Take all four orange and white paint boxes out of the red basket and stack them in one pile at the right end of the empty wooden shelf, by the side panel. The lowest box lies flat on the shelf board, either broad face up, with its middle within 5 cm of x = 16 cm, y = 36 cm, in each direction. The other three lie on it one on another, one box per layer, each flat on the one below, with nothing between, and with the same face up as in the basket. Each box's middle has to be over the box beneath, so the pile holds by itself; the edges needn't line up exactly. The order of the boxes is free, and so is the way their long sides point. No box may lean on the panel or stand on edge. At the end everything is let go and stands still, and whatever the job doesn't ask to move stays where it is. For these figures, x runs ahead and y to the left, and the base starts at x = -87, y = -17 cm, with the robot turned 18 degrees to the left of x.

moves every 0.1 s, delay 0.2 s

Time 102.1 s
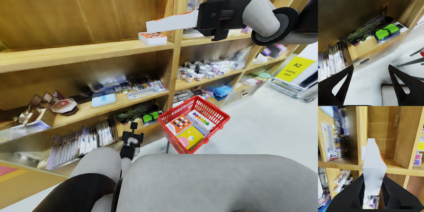C545 R532505354438512578493401510033e609494246 L457659339488565575598520499089e466607221

R499491499
R499491499
R499491498
R498491498
R499491499
R499491499
R498491498
R499491498
R499491499
R499490499
R499491499
R498491498
R498491498
R499491499
R499491499
R499491499
R498491498
R498491498
R499491499
R499491499
R492492510502502501500
R484493522503504501500
R479494530503505502500
R479497531502505502500
R479496531503505502500
R486494519503503501500
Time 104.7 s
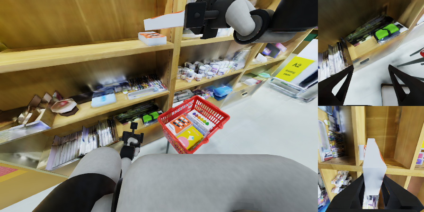C545 R526505363443510581494401509033e607494255 L457659339488565575598520499089e466607221

R486494519503503501500
R485494526503505501500e490507534
R482494534503506502500e486511542
R486499519501503501500
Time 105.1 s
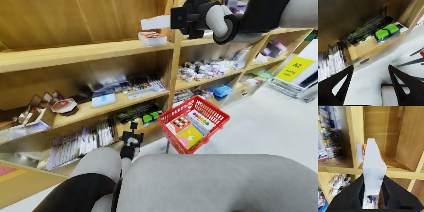C545 R521506372448509585496400507033e603494267 L457659339488565575598520499089e466607221

R486500519501503500500
R485495526503505500500
R481494533504506501500
R485495518503503501500e487510523
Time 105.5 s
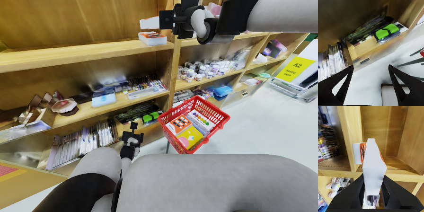C545 R516507380452508587497400508033e599497278 L457659339488565575598520499089e466607221

R484494518503503501500e486511522
R485494526502505500500
R482497533502506500500
R486496518502502500500
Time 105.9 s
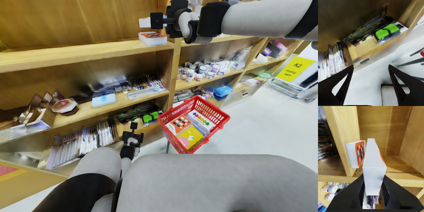C545 R511508393459506591499400506033e591502289 L457659339488565575598520499089e466607221

R484496517502502501500
R484495525503504501500
R483497529503505500500
R486499517e481511514
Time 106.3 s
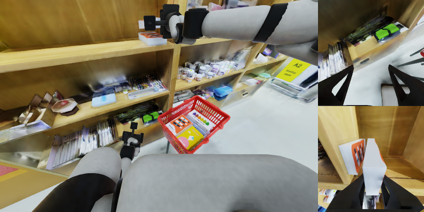C545 R506510403465506593499400506033e583505297 L457659339488565575598520499089e466607221

R487499512501501500500e485511511
R491499513
R494501514502502501500
R493500510
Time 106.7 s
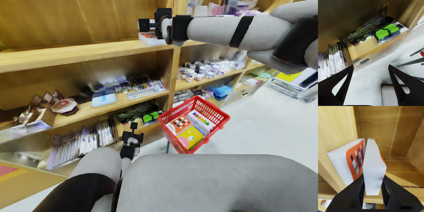C545 R501512411468506594499400506033e575510303 L457659339488565575598520499089e466607221

R493498506
R494496502
R496496501503500500500
R497498501
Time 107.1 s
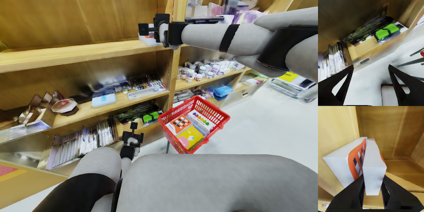C545 R500517415470506595499400506033e571513305 L457659339488565575598520499089e466607221

R498499501
R498502500
hold
hold
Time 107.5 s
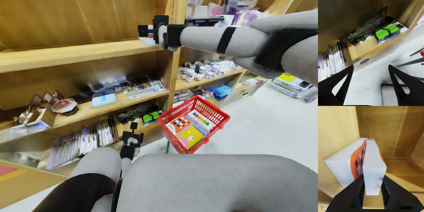C545 R499517415470505595500400505033e570514306 L457659339488565575598520499089e466607221

hold
R498499499
R498499499
R499499500
R499498500
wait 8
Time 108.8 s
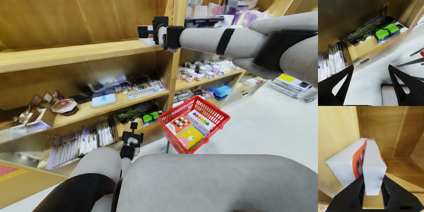C545 R499518415470504595499400504033e570514306 L457659339488565575598520499089e466607221

hold
R499496501495500498514
R499493502490500497513
R499488503487500496524
R499486504485500496516
R498490504484500495524
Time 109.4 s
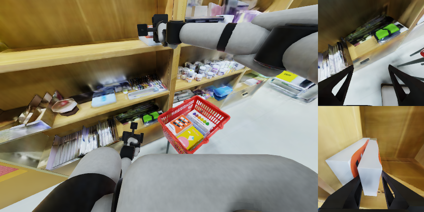C545 R499517416470514595496401513047e568512305 L457659339488565575598520499089e466607221

R498491503484500495516
R497495501484499495519
R497496499484499495512
R498498495487499496510
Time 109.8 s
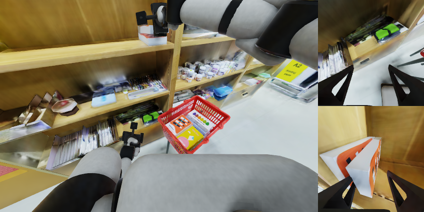C545 R499515418473537589490407535076e563505303 L457659339488565575598520499089e466607221

R500498491490499497500
R502499487494499498500
R506498484
R508496480
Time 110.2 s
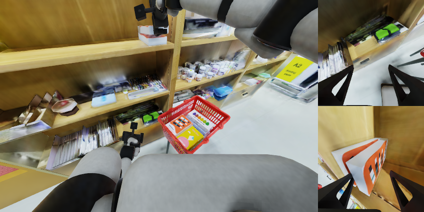C545 R499514416474552582485414549088e558502302 L457659339488565575598520499089e466607221

R510494481
R510494484
R507498491
R507496488
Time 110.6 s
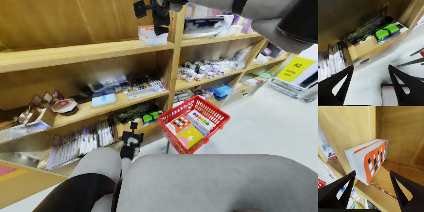C545 R500512408473553581484415550088e565498299 L457659339488565575598520499089e466607221

R508491481
R506491485
R505496495
R503503499
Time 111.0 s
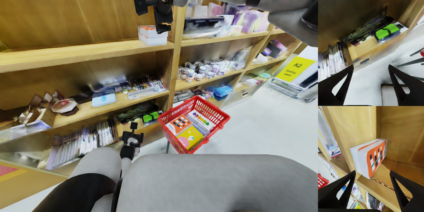C545 R502509403473552581484415550088e569496296 L457659339488565575598520499089e466607221

R502506499
R502506499
R502506499
R502507499
R501505499
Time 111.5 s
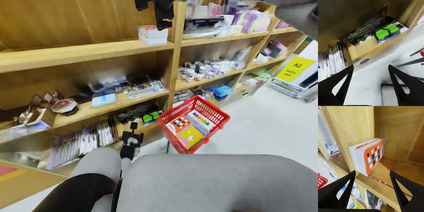C545 R502507402474552582484414549088e570494295 L457659339488565575598520499089e466607221

R501502500
hold
hold
R505501487497502502500
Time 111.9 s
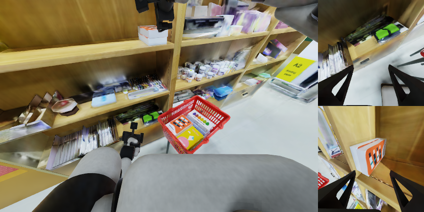C545 R503508402474553581484415550088e571494294 L457659339488565575598520499089e466607221

R510501474495504503500
R516500468494505503500
R519494468495505504500
R521495468495506505500
R514496481497504503500
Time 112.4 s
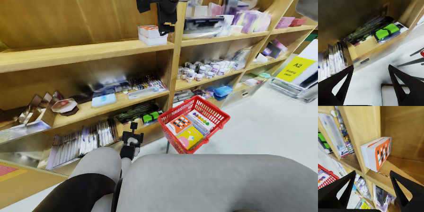C545 R506511392475558577491419558088e576492291 L457659339488565575598520499089e466607221

R517501485495505503484
R523507482491508505484
R523506483492507505492
R520510487493507506486
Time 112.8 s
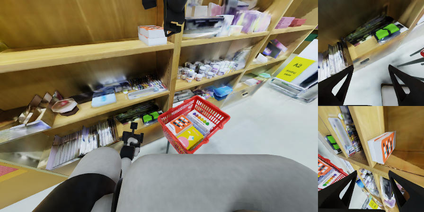C545 R513512383478563574500424565076e582490285 L457659339488565575598520499089e466607221

R519521487491508506486
R517523489491507505492
R518526491491507505485
R518529491491507506485e516514505
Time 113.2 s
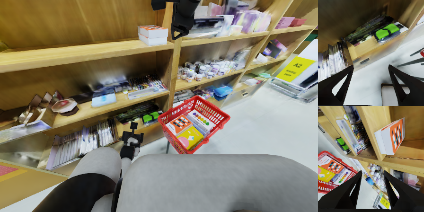C545 R521518377480570569513432572056e588491283 L457659339488565575598520499089e466607221

R516531491491507506492e515516506
R517532493490508506486
R517532492490508506486
R515529493491507506492
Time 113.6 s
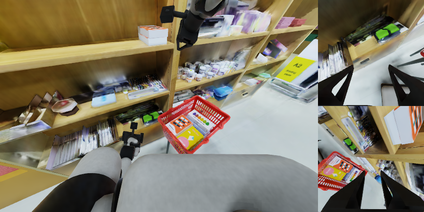C545 R527529374480576561525443578036e593496284 L457659339488565575598520499089e466607221

R516530493491507506486
R518530493490508506486
R517527493491507505493
R518526495492507505492
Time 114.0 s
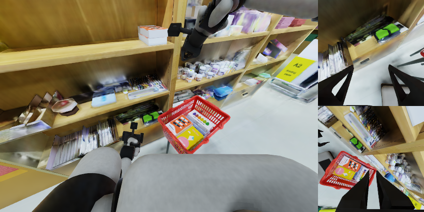C545 R533542371479582553538457582013e598501285 L457659339488565575598520499089e466607221

R520526496492507506492
R523529497491508506500
R524529499491507506500
R524528501492507505500
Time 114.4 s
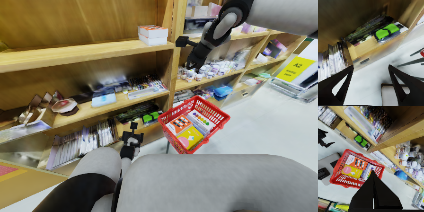C545 R541554368478587544549471582000e602506284 L457659339488565575598520499089e466607221

R526528502492507505500
R516518501494505504500
R515519501494504504500e507512500
R518524502494505505500e508514500
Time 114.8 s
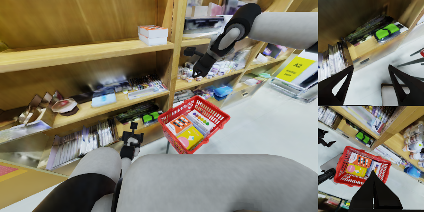C545 R550564368476590537558482580000e606510283 L457659339488565575598520499089e466607221

R525530503493506504500
R519522501494504503500
R516519503496504503500
R517522505496504504500
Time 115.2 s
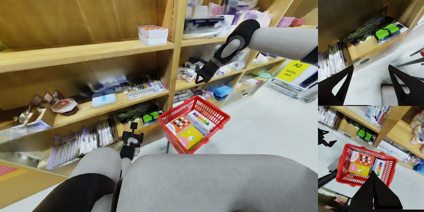C545 R557574368473591531563493577000e608515283 L457659339488565575598520499089e466607221

R522530505494505504500
R517522502495504502500
R513522502496503502500
R513525504496504503500
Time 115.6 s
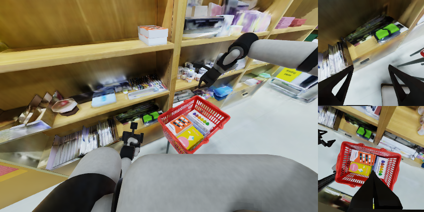C545 R563583370470592526568501574000e609519284 L457659339488565575598520499089e466607221

R518532506495505503500
R511523502496503503500
R506523502497502503500
R506527504497502503500
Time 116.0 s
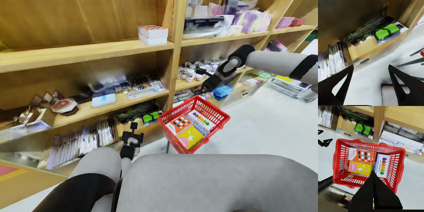C545 R569593371469592522572507569000e610523285 L457659339488565575598520499089e466607221

R509535504496503502500
R505525501497502502500
R500524501498501502500e499518505
R499529503498501502500
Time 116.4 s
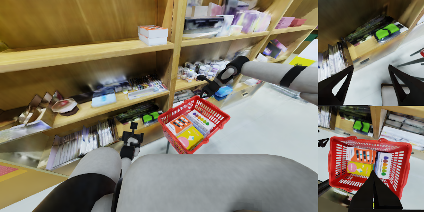C545 R572604371467592519574513566000e609529287 L457659339488565575598520499089e466607221

R500537503497502502500
R499529498497501501500
R497525500498501501500
R497527505
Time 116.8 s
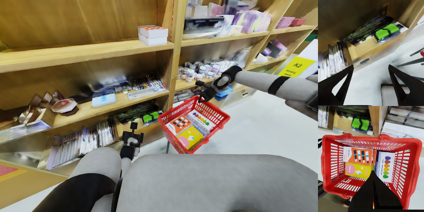C545 R572615372465592517575516564000e608536289 L457659339488565575598520499089e466607221

R498530507500501501500
R498526501
R497520501499501501500
R497516503
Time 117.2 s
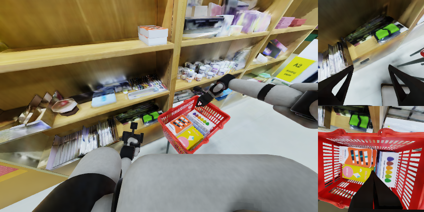C545 R572626373465592516575518563000e606542292 L457659339488565575598520499089e466607221

R497514505
R497512503
R498510502499500501500
R500508503
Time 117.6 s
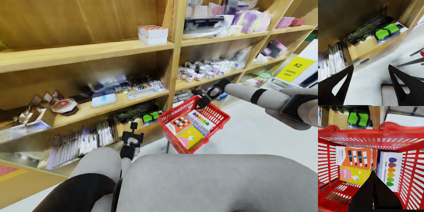C545 R570633373464592515576519563000e604546293 L457659339488565575598520499089e466607221

R499506504
R498506502
R498507502
R499506502
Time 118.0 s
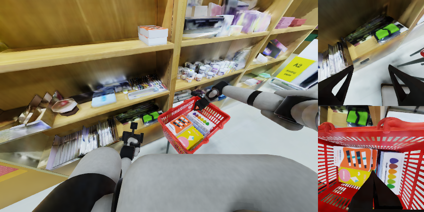C545 R570636374464592515576520562000e602548294 L457659339488565575598520499089e466607221

R500503502
R499500502
R500499502
R501499502
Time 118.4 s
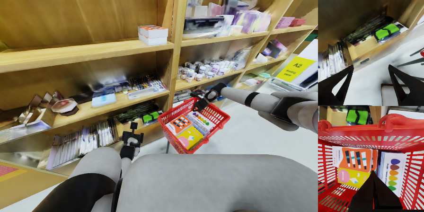C545 R570638374464592514576520562000e602550295 L457659339488565575598520499089e466607221

R501499502
R501499502
R501499502
R500499502
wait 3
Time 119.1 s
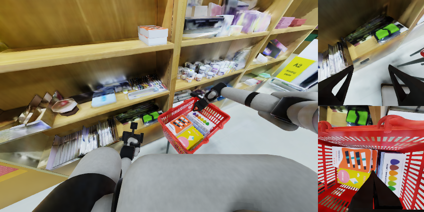C545 R570638374464592515576520562000e601550295 L457659339488565575598520499089e466607221

hold
R501514502502501501500
R502529503504502502500
R503532498503501501500
R501534496503501500500
R500534501505501501500
R499527502504501501500
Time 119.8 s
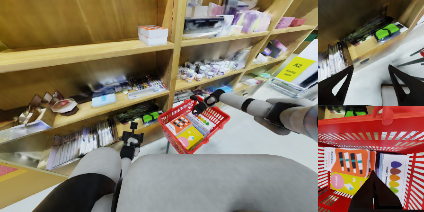C545 R570648375462590520576519562000e600556294 L457659339488565575598520499089e466607221

R499530497
R498533499502500500500
R496527500
R495524496
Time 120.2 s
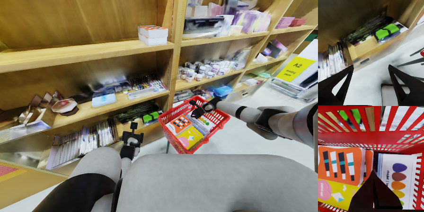C545 R571660376462589525576515563000e597563295 L457659339488565575598520499089e466607221

R495520498
R496515500
R495510499
R488505493497498504500
